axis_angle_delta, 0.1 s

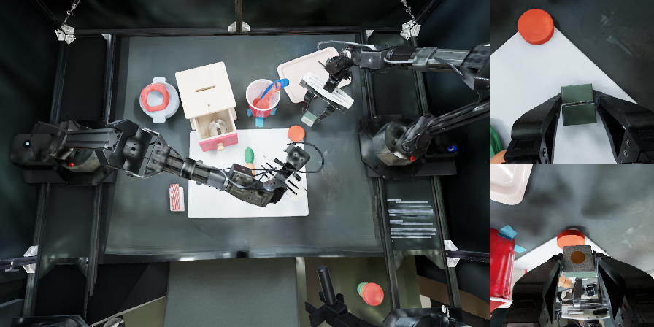R 86 -212 73, -34 26 -91, -61 -79 1, 37. L -67 -142 31, 45 -42 -79, -67 -74 2, 37. Camera -240 -2 888, 22 -1 -98, -2 -100 1

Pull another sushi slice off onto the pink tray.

right position: 7.2 -0.1 -0.9; rotation: -0.18 -0.06 0.98 2.1; gripper: 2.0
left position: 0.1 0.0 0.0; rotation: 0.12 -0.08 -0.99 0.4; gripper: 5.6
